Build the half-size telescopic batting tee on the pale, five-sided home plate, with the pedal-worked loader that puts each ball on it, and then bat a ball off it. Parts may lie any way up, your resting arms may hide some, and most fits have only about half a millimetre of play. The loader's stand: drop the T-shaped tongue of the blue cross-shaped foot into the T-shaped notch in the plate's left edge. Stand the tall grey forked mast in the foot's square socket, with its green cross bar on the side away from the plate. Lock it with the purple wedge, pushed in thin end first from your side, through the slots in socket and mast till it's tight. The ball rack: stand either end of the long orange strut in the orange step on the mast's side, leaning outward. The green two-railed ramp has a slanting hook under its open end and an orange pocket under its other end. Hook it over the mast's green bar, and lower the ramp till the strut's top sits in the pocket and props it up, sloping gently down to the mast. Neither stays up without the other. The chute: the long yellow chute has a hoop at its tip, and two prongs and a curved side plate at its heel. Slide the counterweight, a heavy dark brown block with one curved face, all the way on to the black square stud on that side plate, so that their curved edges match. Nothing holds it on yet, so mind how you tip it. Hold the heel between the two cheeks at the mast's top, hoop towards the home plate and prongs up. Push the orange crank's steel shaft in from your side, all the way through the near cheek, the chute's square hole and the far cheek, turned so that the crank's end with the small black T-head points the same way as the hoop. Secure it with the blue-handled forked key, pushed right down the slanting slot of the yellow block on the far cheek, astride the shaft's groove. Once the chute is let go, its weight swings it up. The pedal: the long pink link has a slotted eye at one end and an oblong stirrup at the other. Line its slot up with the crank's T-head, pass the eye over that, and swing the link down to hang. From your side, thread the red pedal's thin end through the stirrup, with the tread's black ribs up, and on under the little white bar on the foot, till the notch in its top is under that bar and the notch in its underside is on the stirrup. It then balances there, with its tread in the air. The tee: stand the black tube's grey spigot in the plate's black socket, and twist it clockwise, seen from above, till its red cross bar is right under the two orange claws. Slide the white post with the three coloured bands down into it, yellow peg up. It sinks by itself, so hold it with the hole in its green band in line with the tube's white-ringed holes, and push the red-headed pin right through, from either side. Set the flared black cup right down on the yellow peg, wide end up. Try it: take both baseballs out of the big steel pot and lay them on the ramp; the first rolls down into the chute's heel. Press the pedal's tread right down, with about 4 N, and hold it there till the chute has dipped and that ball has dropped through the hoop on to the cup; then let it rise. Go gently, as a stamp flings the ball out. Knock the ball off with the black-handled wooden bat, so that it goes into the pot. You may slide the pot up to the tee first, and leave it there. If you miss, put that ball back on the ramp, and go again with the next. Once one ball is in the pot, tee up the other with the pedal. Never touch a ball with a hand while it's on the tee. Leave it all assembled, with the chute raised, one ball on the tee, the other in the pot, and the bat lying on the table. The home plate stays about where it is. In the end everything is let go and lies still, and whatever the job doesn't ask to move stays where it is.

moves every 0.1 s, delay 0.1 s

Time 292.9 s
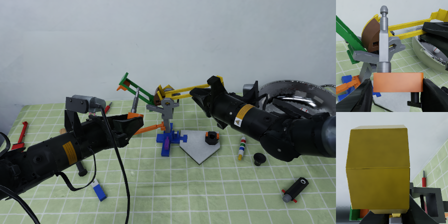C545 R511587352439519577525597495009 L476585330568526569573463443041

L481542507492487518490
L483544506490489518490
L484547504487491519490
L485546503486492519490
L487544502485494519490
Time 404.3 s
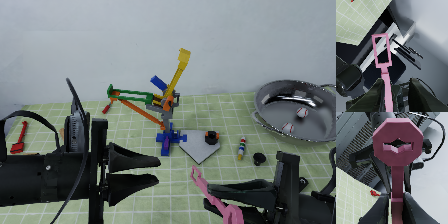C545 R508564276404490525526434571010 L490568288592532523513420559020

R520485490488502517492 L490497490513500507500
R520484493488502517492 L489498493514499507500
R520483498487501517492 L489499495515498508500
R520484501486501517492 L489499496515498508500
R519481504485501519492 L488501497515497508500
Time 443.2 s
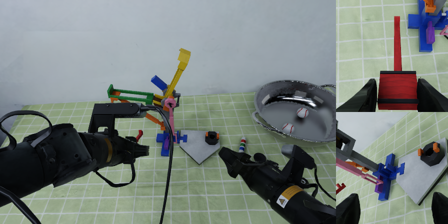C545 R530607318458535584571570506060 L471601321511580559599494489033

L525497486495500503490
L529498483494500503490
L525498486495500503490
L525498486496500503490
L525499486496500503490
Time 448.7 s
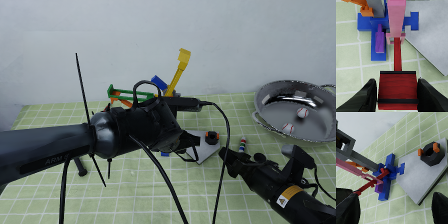C545 R530607318458535584571570506060 L495611331505588548599501487033

L500502503
L500503503
L500503503
L501502503
L501501502
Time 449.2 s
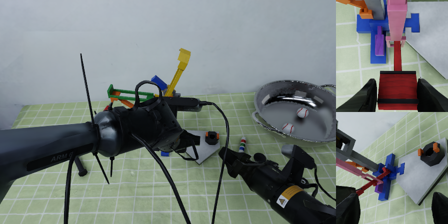C545 R530607318458535584571570506060 L495612333505588548599501487033

hold
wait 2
L500501500501500500490
L499502500502500500490
L500503500505500500490
L500504498507500500490
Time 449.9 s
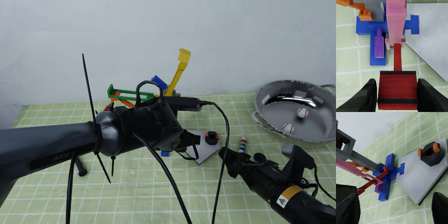C545 R530607318458535584571570506060 L495612333505588548599501487033

L498505497508500500490
L499505497508500499490
L499505497509500499490
L499505497509500499490
L499506497509500499490
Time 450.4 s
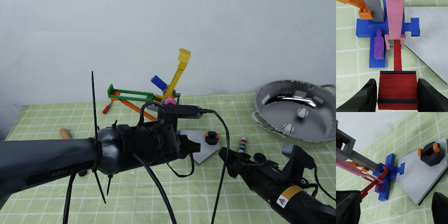C545 R530607318458535584571570506060 L495614332506582557599502488033

L498505498509500499490
L498505498509500499490
L498504498508500499490
L498502500506500500490
L498500501504500501490
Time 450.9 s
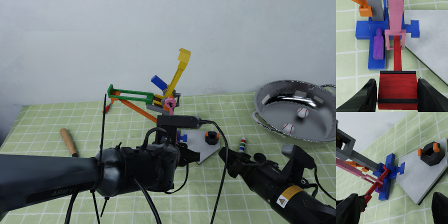C545 R530607318458535584571570506060 L495617331507575565599501488033

L498499501
hold
hold
hold
hold
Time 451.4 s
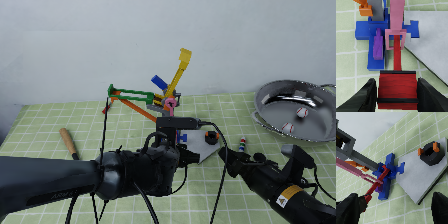C545 R530607318458535584571570506060 L495617330507574567599501488033

hold
hold
hold
hold
hold
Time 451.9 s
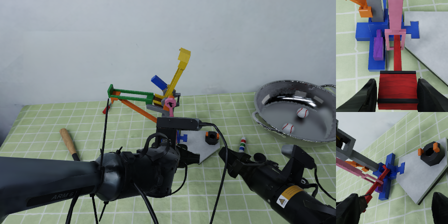C545 R530607318458535584571570506060 L495617331507574567599501487033

L499499500500500500516
L499499500500500500516
L500499500500500500513
hold
hold
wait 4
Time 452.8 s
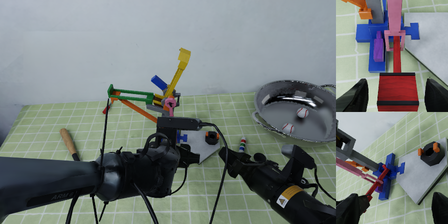C545 R530607318458535584571570506060 L495617331507573568599502487048

hold
hold
R502502504497501500500 L500495497
R503504508494503499500 L499490495
R507508515487505499500 L498481490
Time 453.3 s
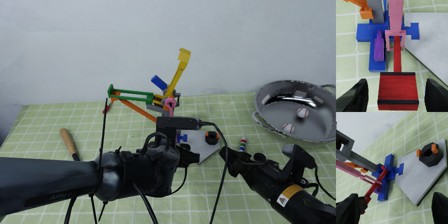C545 R530607319459536584571570505060 L494616331507574567599501488048

R510511519483506498500 L499475485
R516513519479506498500 L498482481496504502500
R517513516478505497500 L497492480492507504500
R520513512477505497500 L496505480487512505500
R522512509477505497500 L497513480485516506500
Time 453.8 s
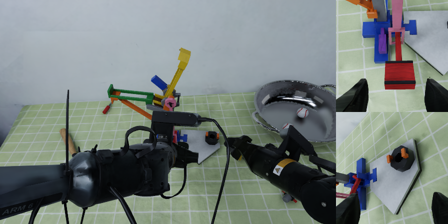C545 R536612327468557576572567480060 L493609325508577563599503484048

R525512505477505497500 L500513482486519503500
R526512501477505497500 L504511483487520500500
R528512497477505497500 L508506486490521497500
R529513494476505497500 L510503488492521495500
R530514490475505498500 L512498492496521493500
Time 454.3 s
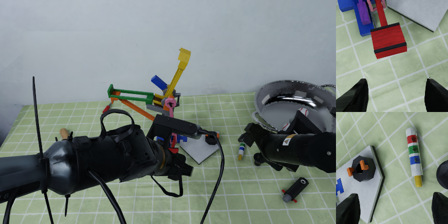C545 R547616330476578558571555455060 L493612318518588544591501460048

R530513487475505498500 L513495495500520492500
R530512484475505499500 L513489501504518490500
R529510482475505499500 L512486506506517490500
R528508479475505500500 L510482511510515489500
R528507477475505500500 L508479515513513490500
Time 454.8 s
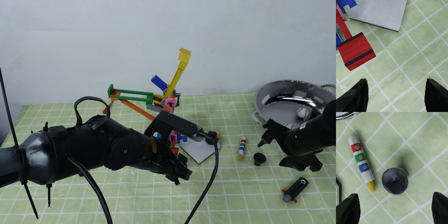C545 R560620327482593532566536434060 L498608316539585535577491436048

R527505475475505501500 L503477520516510491500
R524503475477505502500 L500478522516508493500
R517502479482504502500 L497484518513505495500
R513501481484503502500 L496490513509502497500
R511500483486502501500 L495494510506500498500
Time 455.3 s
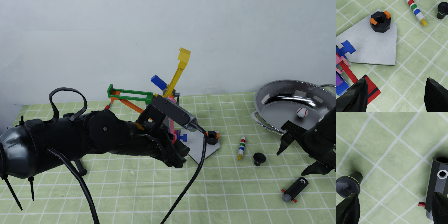C545 R570621320482598507560517422060 L500599322555572542564495424048

R510499484487502501500 L495496509505499499500
R508499485488502501500 L495497509505498499500
R507499487490502502500 L495498508504498500500
R504500490492501501500 L495500506503498500500
R503499490493501501500 L495501505
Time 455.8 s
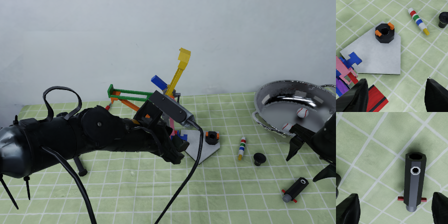C545 R575621316480598495558508419060 L500597324557569545563498422048

R503499490492501501500 L496502504
R505498489491502502500 L496502504
R504498490492502502500 L496503504
R502499491494501501500 L496503504
R500499493496500501500 L497502503
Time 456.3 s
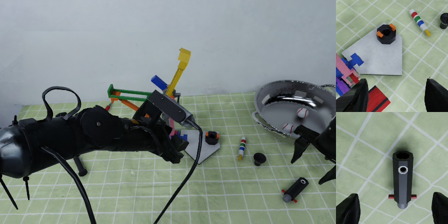C545 R577621314479597489556503418060 L499597325557569546563499423048

R499499494497500501500 L498502502
R499499495497500501500
R499499495497500501500
R499499496
R499500497
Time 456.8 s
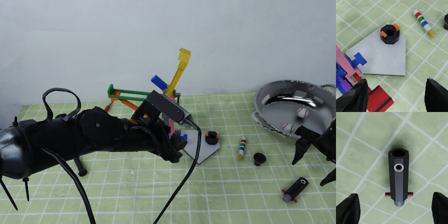C545 R577621313479597487556502417060 L499597326556568547565499424048

hold
hold
hold
R499507499499500499482
R498514498499500499482
